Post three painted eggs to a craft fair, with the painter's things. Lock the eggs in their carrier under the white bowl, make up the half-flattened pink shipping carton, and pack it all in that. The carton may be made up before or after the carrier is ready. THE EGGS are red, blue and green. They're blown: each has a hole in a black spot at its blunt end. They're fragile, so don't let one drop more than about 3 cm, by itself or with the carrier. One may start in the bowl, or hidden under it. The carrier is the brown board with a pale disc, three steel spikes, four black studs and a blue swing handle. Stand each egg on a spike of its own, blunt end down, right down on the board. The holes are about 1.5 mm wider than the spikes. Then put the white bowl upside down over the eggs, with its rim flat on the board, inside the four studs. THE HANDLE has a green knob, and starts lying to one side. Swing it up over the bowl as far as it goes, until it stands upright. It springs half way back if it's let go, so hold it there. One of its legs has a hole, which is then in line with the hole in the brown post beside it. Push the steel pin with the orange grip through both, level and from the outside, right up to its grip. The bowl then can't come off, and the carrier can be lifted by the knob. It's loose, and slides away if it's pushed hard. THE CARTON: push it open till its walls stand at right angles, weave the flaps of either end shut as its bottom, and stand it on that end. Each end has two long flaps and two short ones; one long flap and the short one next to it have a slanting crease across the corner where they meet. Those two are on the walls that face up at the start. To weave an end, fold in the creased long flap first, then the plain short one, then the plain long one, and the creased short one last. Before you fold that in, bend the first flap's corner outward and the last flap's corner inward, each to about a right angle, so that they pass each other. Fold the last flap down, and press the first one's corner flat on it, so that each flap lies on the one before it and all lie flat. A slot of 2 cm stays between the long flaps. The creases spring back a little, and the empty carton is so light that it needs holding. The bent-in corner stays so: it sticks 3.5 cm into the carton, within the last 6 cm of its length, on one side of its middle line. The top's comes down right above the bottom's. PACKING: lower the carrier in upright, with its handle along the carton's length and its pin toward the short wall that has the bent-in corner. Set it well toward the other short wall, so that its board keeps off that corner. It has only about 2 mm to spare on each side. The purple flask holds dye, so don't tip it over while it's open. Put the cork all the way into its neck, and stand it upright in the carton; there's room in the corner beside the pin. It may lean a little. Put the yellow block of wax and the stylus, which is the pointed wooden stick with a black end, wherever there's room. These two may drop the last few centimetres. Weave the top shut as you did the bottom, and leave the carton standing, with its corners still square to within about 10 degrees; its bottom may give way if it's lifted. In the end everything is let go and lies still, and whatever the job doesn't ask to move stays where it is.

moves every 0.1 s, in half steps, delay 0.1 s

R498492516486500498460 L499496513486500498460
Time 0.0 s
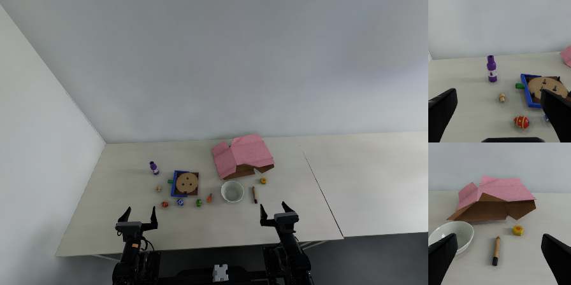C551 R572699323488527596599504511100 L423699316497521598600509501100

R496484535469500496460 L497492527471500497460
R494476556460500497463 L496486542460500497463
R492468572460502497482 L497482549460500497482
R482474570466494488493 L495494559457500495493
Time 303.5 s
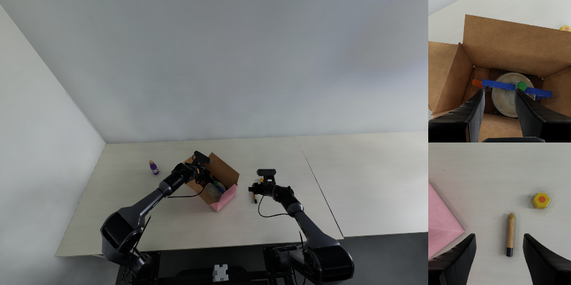C551 R565715351485585551599514505055 L492695359535581547582498442036

R531528550491530496500 L419522527504466500500
R532530552491530496500 L418522527505466498500
R530530549490528498500 L420522525505468498500
R530532547490526498500 L420522525505468498500
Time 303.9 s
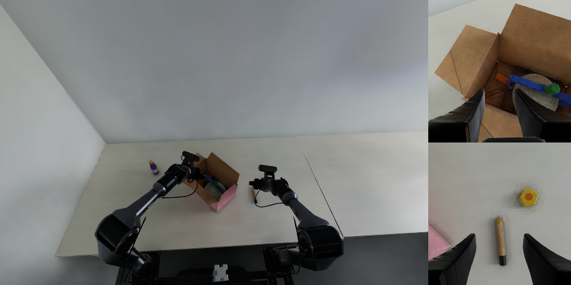C551 R570721357495589545598512488055 L479698364526580554591499459036

R533534546488528497500 L418522527504468500500
R533534542486528496500 L421522524504468500500
R535534541486528496500 L419522523504468500500
R535536541486530498500 L417522524504468500500
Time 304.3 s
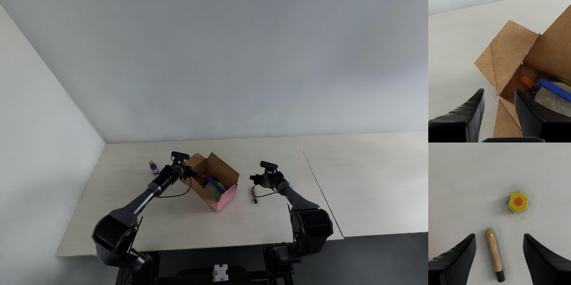C551 R575728363502592538595510472055 L465702368515579559597499476036

R535536541486528496500 L421522524505468498500
R533536540484528496500 L421524524504468500500
R536536539484528496500 L419528523504468500500
R534534538484528498500 L422530522504470502500
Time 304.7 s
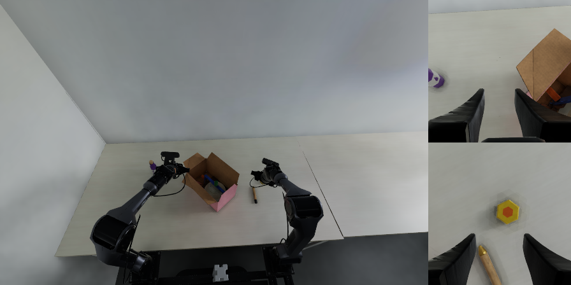C551 R580735369509596528589505454055 L450704373503577564600499496036

R524522525490520498500 L419534523502470501500
R514510512494510498500 L417536522502468501500
R508502506 L422536522503470499500
R506498507 L422534522503468499500
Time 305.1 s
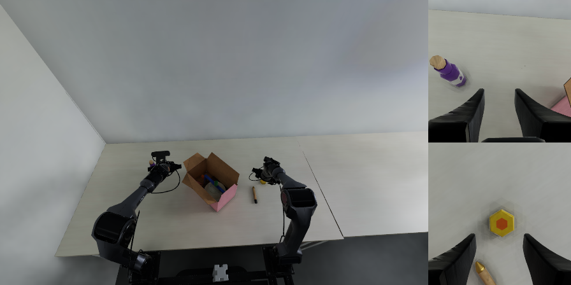C551 R582738371511597522585503447055 L438706376493576565599499512036

R506498507 L423534520501470498500
R506498507 L427532520500472500500
R506498507 L448522515502480501500
R506500507 L460516514502484501500
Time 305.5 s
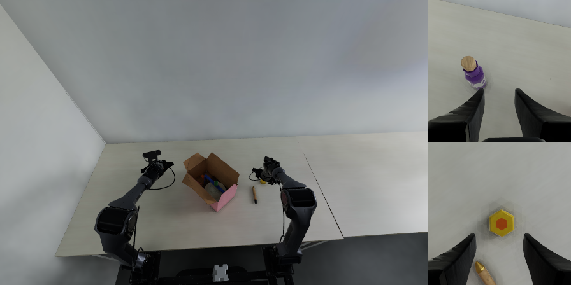C551 R583738371511597522585503447055 L425711379482575563596499529036

R506498507 L465516511503486499500
R506498507 L465516511501486498500
R506498507 L468516510500488500500
R506498507 L475514509500490500500
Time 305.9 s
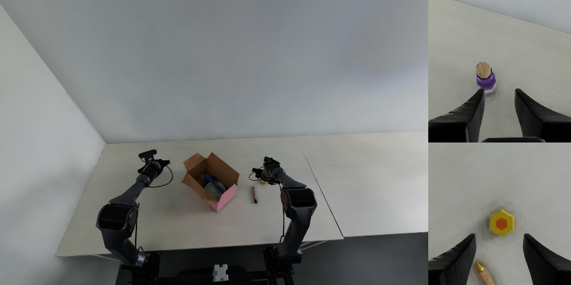C551 R583738371511597522585503447055 L419712381477574563593498537036

R506498507 L478514506500492500500
R507500505 L481514505499492502500
R503500503 L481514505499492502500
L481512505499492502500
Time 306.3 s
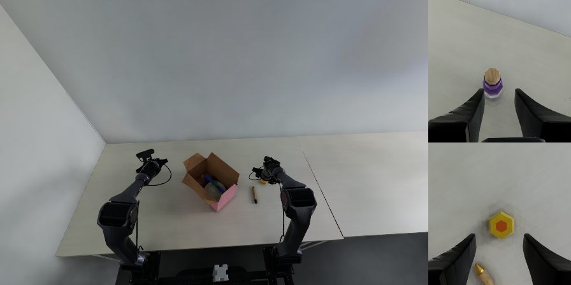C551 R583738372512597522585502447055 L416713383474574562591498541036

L480512501499492502500
L486512498
L491510496
L493510495
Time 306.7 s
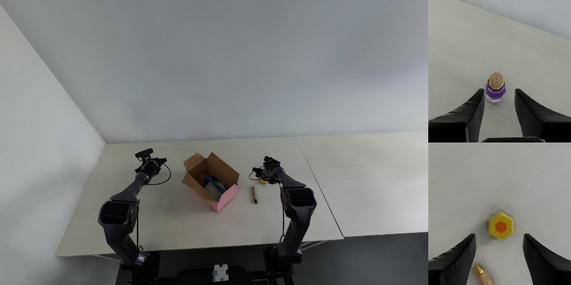C551 R583738372512597522585502447055 L414713383473573562590497543036

L493510495
L495510496
L495510496
L495510496
L495510496
L495510496
L495508496
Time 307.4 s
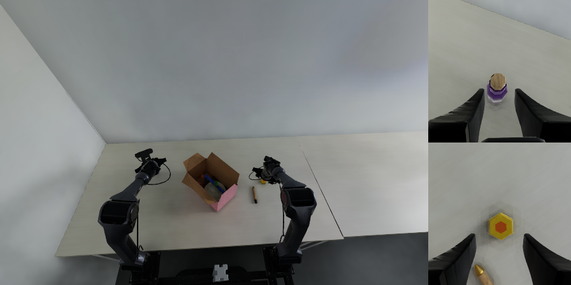C551 R583738372512597522585502447055 L414714383472573562590497543036

L497508497
L497508497
L497508497
L495508496
L497508497
L497506497
L497506497
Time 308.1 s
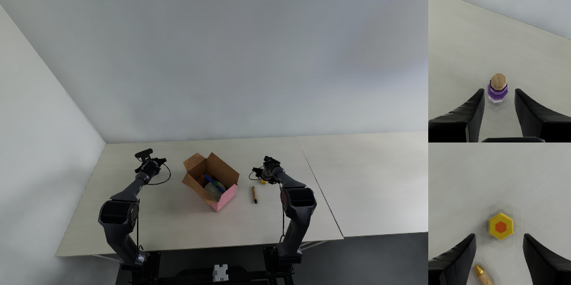C551 R583738372512597522585502447055 L414714383472574562590498544036

L497506497
L499506497
L499506497
L497506497
L497504497
L499504497
L499504497
L499504497
R506516507 L492518508498500499511
R511530511 L489530515498500499511
R514536514503502499500 L489534521498500499505
R511524515 L495522517
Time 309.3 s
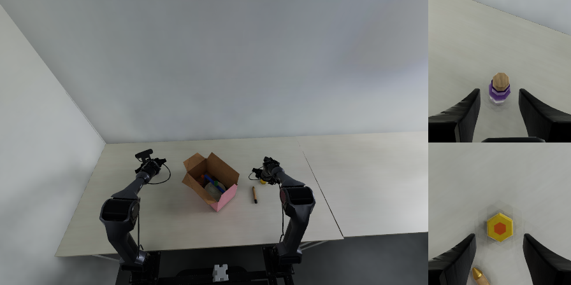C551 R584742372512597520585500447055 L412718384471575560590499545046

R508520516 L497516518
R505518513 L499512519
R506520511 L499512519
R506518511 L499512517
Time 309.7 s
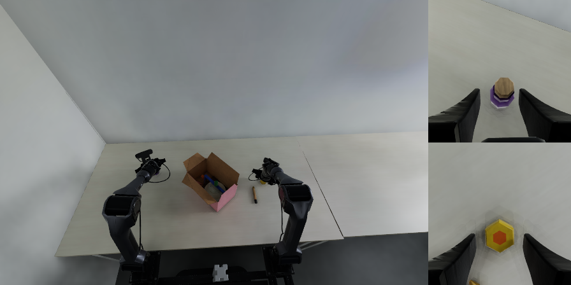C551 R585745373513597521584501446055 L411721387471575560589499545046

R507518509 L498512514
R506516511 L498512514
R506516511 L498512514
R505512509 L502508512
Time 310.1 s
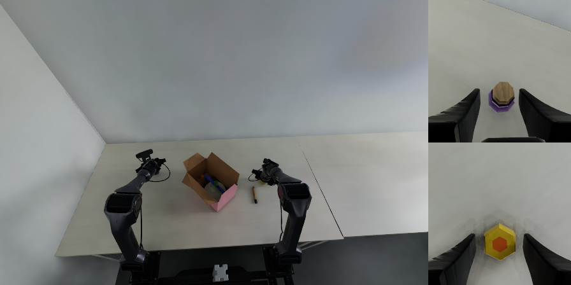C551 R585748374513597521584500446055 L410723388471575560590499545046

R505504509 L502504510
R503500508 L504500506
R503498508 L504498506
R503498508 L505498504
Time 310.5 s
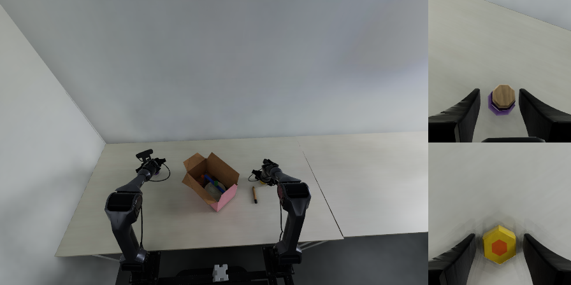C551 R586749374513597521584501446055 L410723389471575560590499545046

R504498506 L505498504
R503498508 L505498504
R503498508 L503498503
R503498508 L503500503
R503498508 L505498504
R504498506 L505498504
R502498505 L505500504
L503500503
L505498504
L505498504
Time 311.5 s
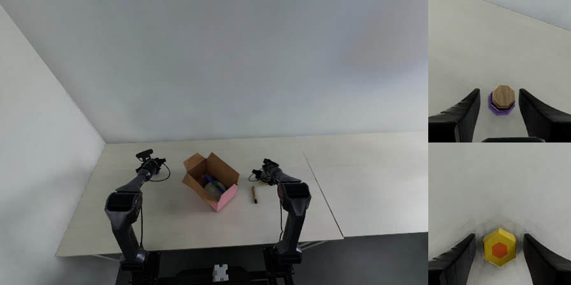C551 R586749375513597522584501446055 L410723389471575560590499545046

L505500504
L503500503
L503500503
L503500503
L505500504
L505500504
L505500504
L503500503
L503500503
L503500503
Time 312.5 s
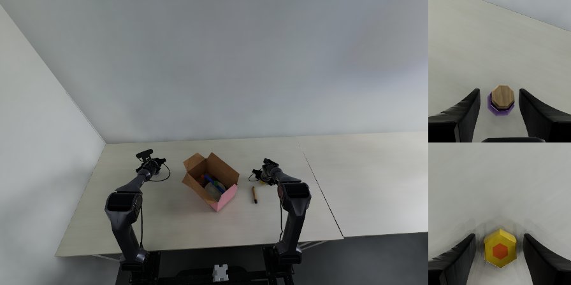C551 R586749375513597523584502446055 L410723389471575560590499544046

hold
R501502498500500500491 L503500503503502499491
R501502498500500500491 L503500503502502501491
R500500500500500500482 L504500502502502501482
R500500500500500500482 L503502499500500500482
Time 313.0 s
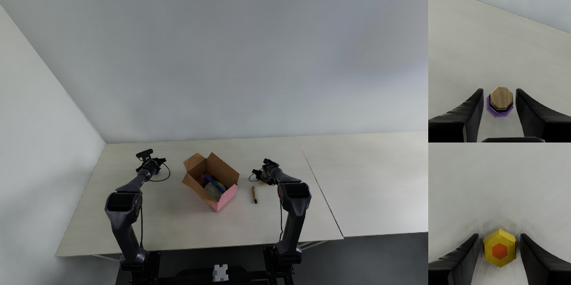C551 R586749375513597523584502446044 L410723389471574561590499544035

R500500500500500500482 L501502498501500498482
R500500500500500500482 L501504498501500498484
R500500500500500500491 L501504498498500499491
R500500500500500500491 L503504499498502499491
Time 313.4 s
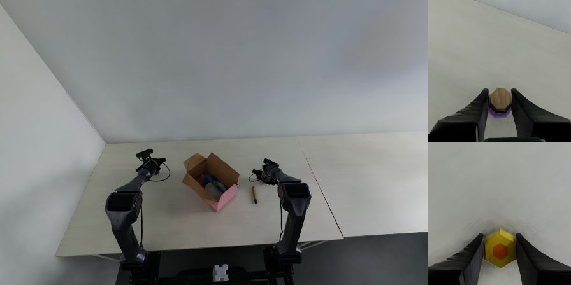C551 R586749375513596523584502446036 L410723390471574561590498544026

R500500500500500500491 L503504499500502500491
L503502499
L503504499
L503504497
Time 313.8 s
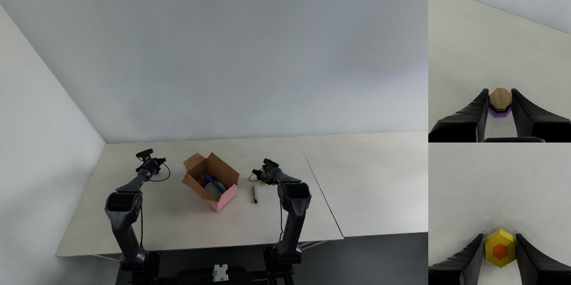C551 R586749375513596523584502446036 L410723390471574561590499544026

L503504497
L503504497
L503504497
L503502497
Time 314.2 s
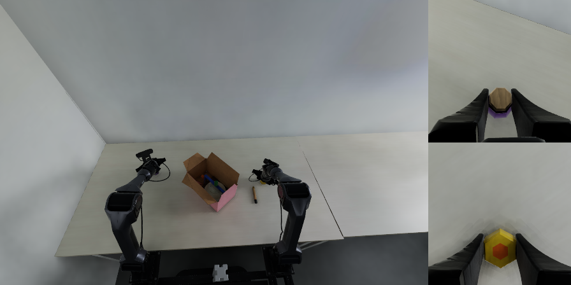C551 R586749375513596523584502446036 L410723390471574561590499544026

L503502497
L502504496
L501504498
L502504496
L502504496
L503504497
L503502497
L503504497
L502504496
L502504496
L502504496
L502502496
L502504496
L502502496
L503502497
L503504497
L502504496
R492458492503496503490 L515462500499502497490
R486416486506490507490 L528424501499506497490
R469394470512480512490 L553394507500512500490
R453394457517472516490 L576376514504518502490
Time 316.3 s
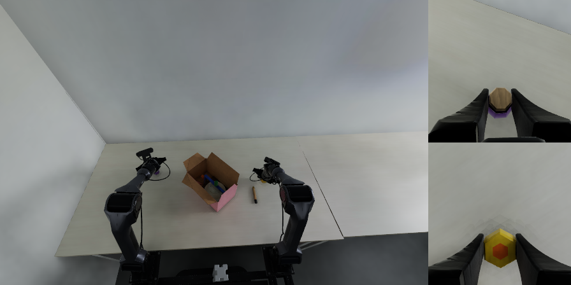C551 R584738374509595528586507450036 L413717389473575560590499543026

R442404446520466519490 L590376518504522500490
R438408446521464522490 L595380516503522499490
R437406452525464523490 L594382513503520499490
R439404455528464522490 L593382510503520499490
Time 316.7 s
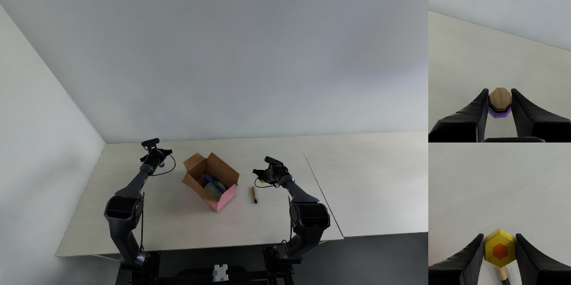C551 R576724367495592538592520465036 L425702393478575563594499534026

R438404451526464521490 L593382510503522499490
R435404447525464523490 L593384510503522499490
R434404445523462523490 L596394509502524501490
R434404445523462523490 L597402506500524500490
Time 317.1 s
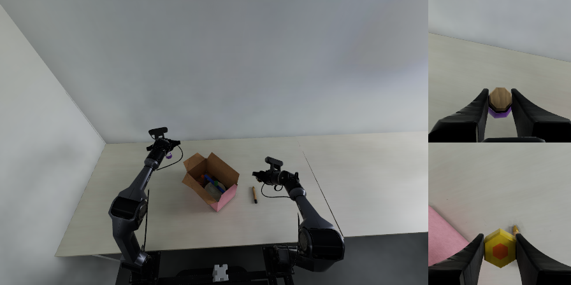C551 R566708360476583550593534487036 L439684396485574566597499523026

R439414449521464522490 L598434493500524500490
R444424453520468519490 L597462480500524500490
R450434460517472518490 L591480473500522500490
R464456472510480513490 L592488471501522498490
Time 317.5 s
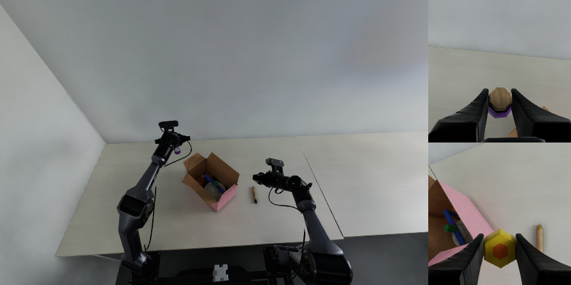C551 R558693353459573554589544508036 L454674395493574567599499512026

R478478485503488508490 L592486471501522498490
R486490492500494504490 L590486470503522497490
R491492496 L592486467503522497490
R490492498 L593486465503524497490
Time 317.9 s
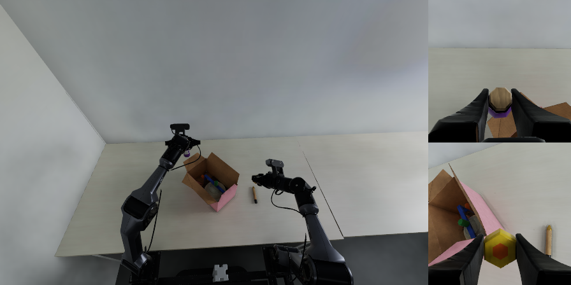C551 R555690350454571554587547514036 L469675391500575566600500500026

R490492498 L590482466503522497490
R490492498 L590482466503522497490
R490492498 L592484467504522495490
R490492498 L589488468503522497490
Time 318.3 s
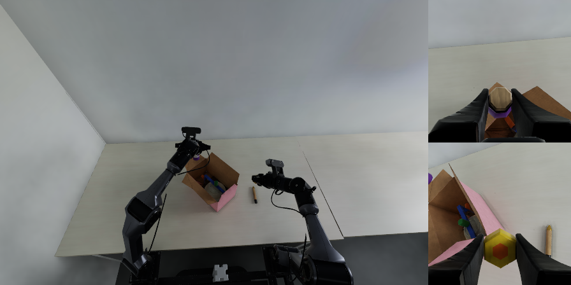C551 R555690350454571553587547514036 L482675386507575566599500490026

R492492499 L570520477503518497490
R494492500 L551544486503512497490
R497494501 L535556493503508497490
R497494501 L520530498506506496490
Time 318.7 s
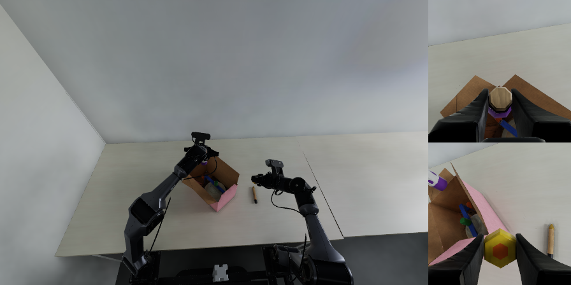C551 R554690350453571553587548514036 L491682382512576564598500482026

R497494501 L515516500509504495490
R497494501 L513510501509504495490
R499494502 L510508502509502495490
R499494502 L511504500507504494490
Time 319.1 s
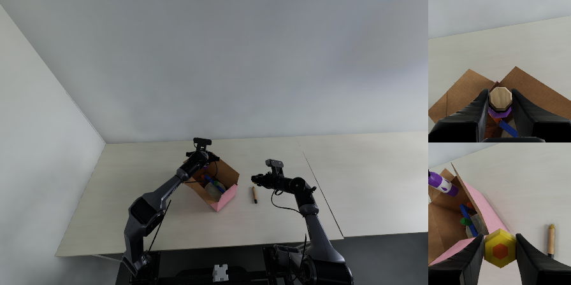C551 R554690350453571553587548514036 L492691382512576564598500481026

R497494501 L511498500507504494490
R499494502 L511494500507504494490
R499494502 L508492501508502497490
R499496502 L508490501508502497490
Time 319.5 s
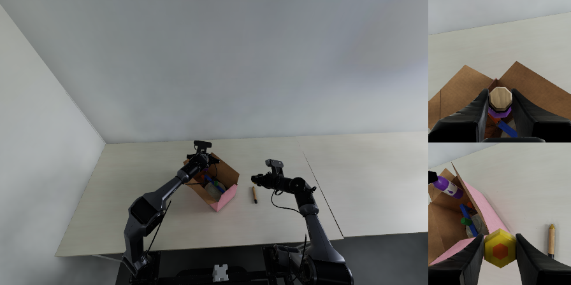C551 R554690349452570553587548514036 L493695382513576563598500481026

R499496502 L508492501508502497490
R499496502 L511492500506502496490
R499496502 L511486500506504496490
R499496502 L511482500506504496490
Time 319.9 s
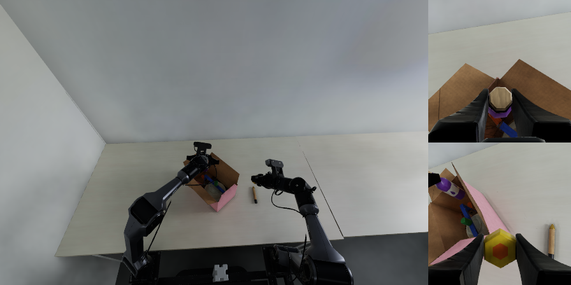C551 R554690349452570553587548514036 L492697382512576564598500481026

R499496502 L511482500506504496490
R499496502 L509480499506504496490
L509480499506502496490
L509478499506502496490
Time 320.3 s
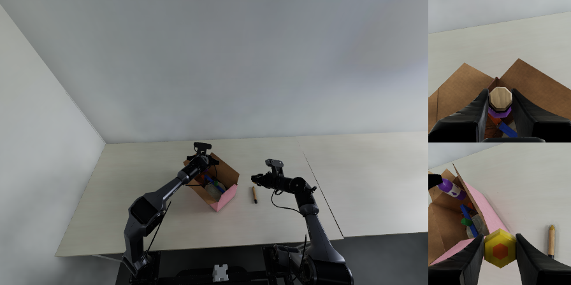C551 R554689350452570553587548515036 L492698382512576564598500481026

L508476501506502496490
L509476499506504496490
L509476499506504496490
L509476499506504496490
L509476499506504496490
L509476499506504496490
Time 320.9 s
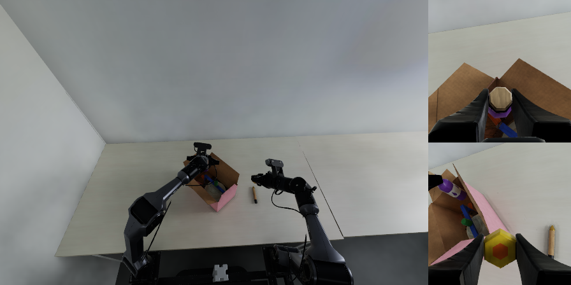C551 R554689350452570553587548515036 L492697382513575564598500481026

L508480501
L507484499
L507486499
L507486499
L506484500
L507484499
L507484499
L506484500
L506484500
L507484499
L507484499
L507486499
L507484499
L505510498
L506534496
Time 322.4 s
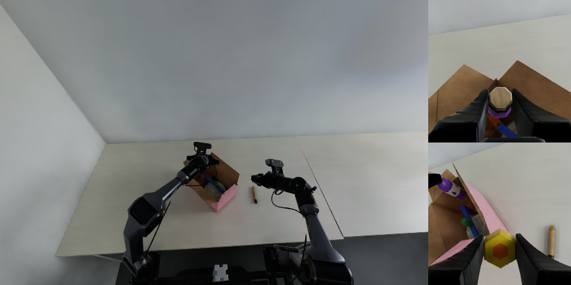C551 R554689350452570553587548515036 L493697382514575565598499480026

L506552496
L505558498
L508562501
L510564502
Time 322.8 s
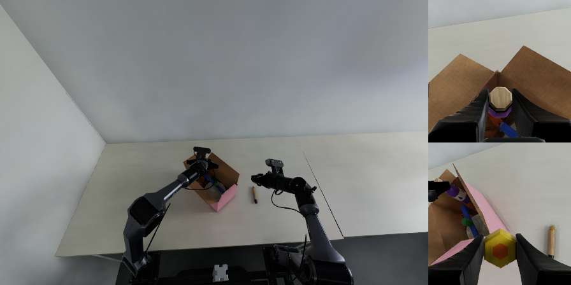C551 R554689350452570553587548515036 L492707381514574566598499480026

L510546502
L508540501
L507540499
L505544498
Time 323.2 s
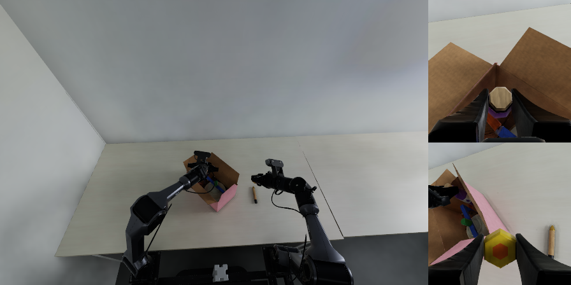C551 R554689350452570553587548515036 L492713382515573566598498480026

L505538498
L505530498
L505524498
L505520498
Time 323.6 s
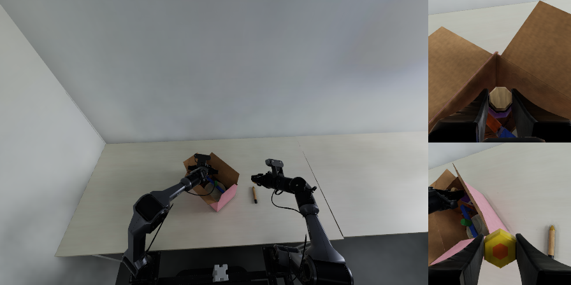C551 R554689350452570553587548515036 L492719382515573566598498480026

L505520498
L504520500
L504520500
L504514500
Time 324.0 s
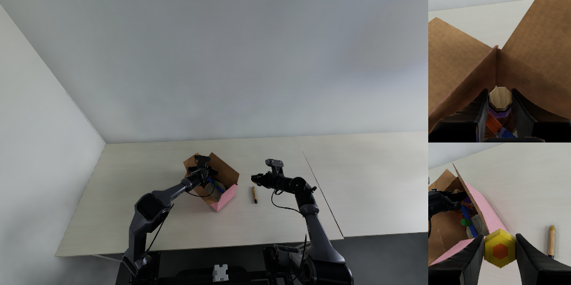C551 R554689350452570553587548515036 L492721382515573567598498480026

L505512498
L503512497
L504512495
L504512495
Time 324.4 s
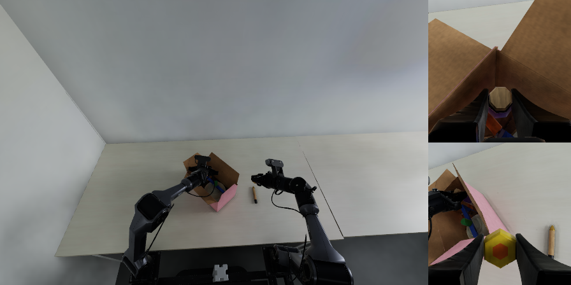C551 R554689350452570553587548515036 L493721382515573567598498480026

L504514495
L504514495
L503512497
L504512495
L504512495
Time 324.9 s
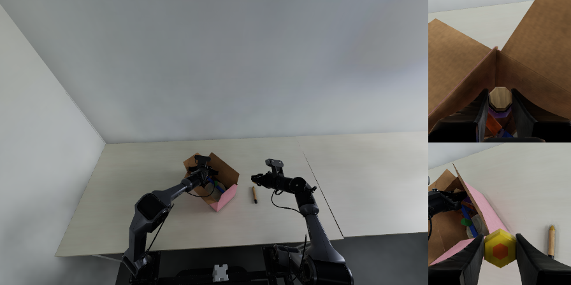C551 R554689350452570553587548515036 L493721382515573567598498480026

L504514495
L504512495
L504512495
L504512495
L504514495
L504514495
L503512497
L503512497
L503512497
L503512497
L503512497
L503512497
L502512496
L502510496
L502510496
L503510497497500501514
L503510497497500501512
L502510496497500501507
hold
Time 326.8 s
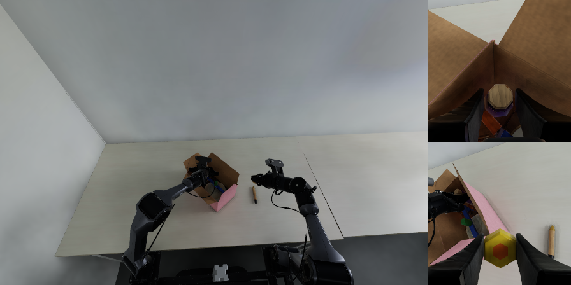C551 R554689350452570553587548515036 L493724382515574566598499479036

L500492500
L497490501
R475490503495508502490 L497462497
R452480506487516505490 L495432496
R440474510484524507490 L493408495503498497500
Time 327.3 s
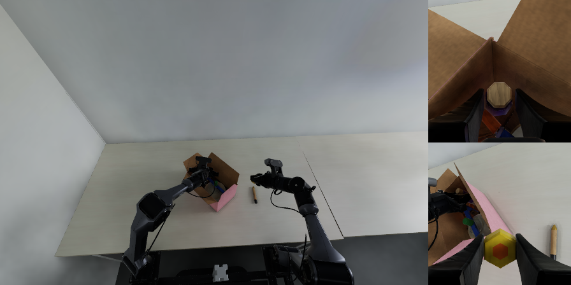C551 R550688349452571551586550512036 L493723381515574565598499478036

R441476517482528506490 L492390492505498498500
R440484519481530505490 L490390487
R442490519481530505490 L493394486
R441496521481530505490 L491396481
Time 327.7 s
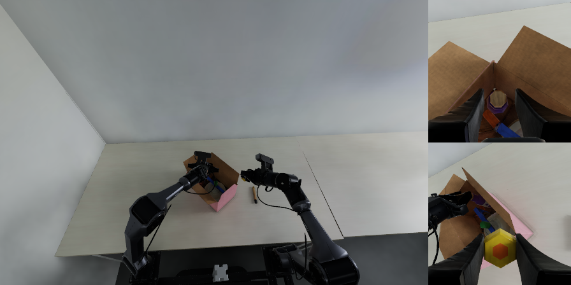C551 R539684350456575549585553494036 L493708380515573566598499479036

R440498520482530506490 L489396478
R440498520482528506490 L488400476
R437502517481528505490 L475422457503506499500
R433506516478528506490 L460442440505512498500
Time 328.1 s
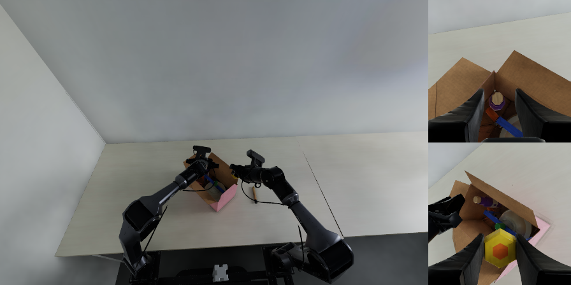C551 R528682352460578548579556476036 L492694377516573567598499478036

R438510513479526504490 L456460434505514498500
R440514514479526504490 L451474434506516496500
R438516513480526502490 L450480434507518494500
R439516512481526503490 L450484434509518495500
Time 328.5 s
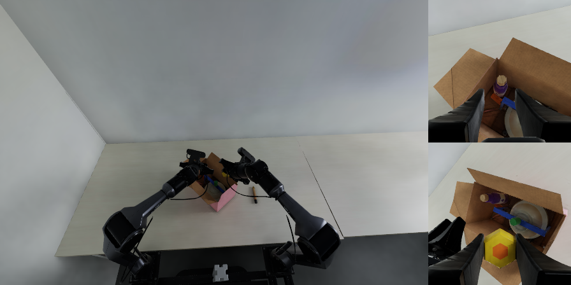C551 R516683354463582543572555458036 L485691365523572566595499469036

R437520511481526503490 L448484433509518495500
R436524513479526504490 L448484431509518495500
R438526513479524504490 L450484432509518493500
R445542512478522500490 L451484430509520493500
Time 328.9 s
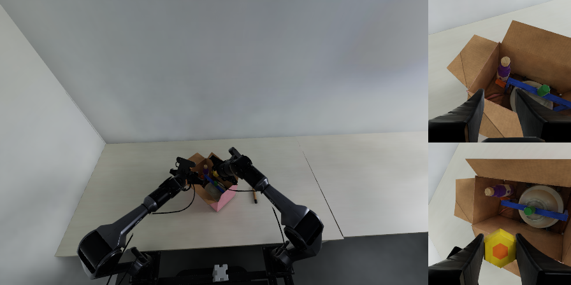C551 R505685355465586538563552442036 L477690354531569565591499459036

R450556510479520498490 L451484430509520493500
R458564508480518496490 L453484431509520495500
R474578506482512491490 L455486431510518496500
R490588504485506485490 L455488431510518496500
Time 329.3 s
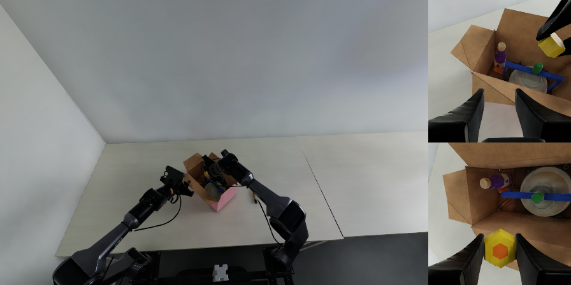C551 R498693355469589532557545431036 L470690344539567564586498450036

R499596502483502482490 L453488431509518495500
R504598502486500481490 L453490431508520497500
R506602502487500484490 L457492426506522496500
R506598500489500485490 L464494429506522496500
